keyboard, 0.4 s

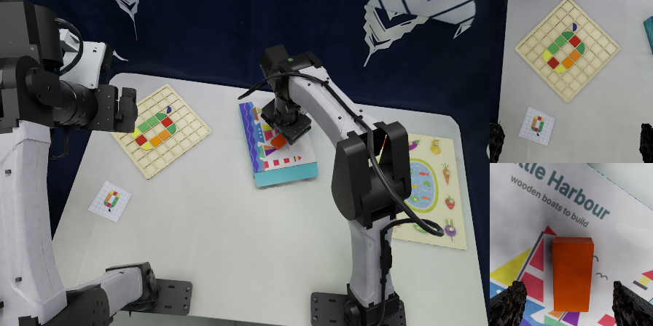R 107 718 407, 6 100 6, 66 0 -75, 60. L -229 470 306, 3 88 48, 100 1 -8, 94. Camera 793, 1 91 41, 100 -1 0

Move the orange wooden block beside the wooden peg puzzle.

R> f17 s3 e1 x13
